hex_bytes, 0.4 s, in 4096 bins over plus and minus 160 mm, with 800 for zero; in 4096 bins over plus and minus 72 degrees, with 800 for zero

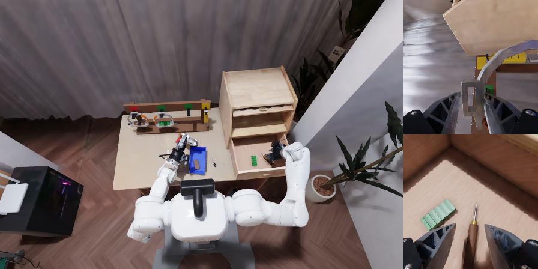R 415 1216 556, -36 85 38, 71 -1 70, 39. L -116 1097 616, 43 -27 86, 7 96 27, 26. Camera 1333, -1 87 50, 100 1 0

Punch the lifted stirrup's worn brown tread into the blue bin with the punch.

6D486B8328C0824971888800800800800800800FFF
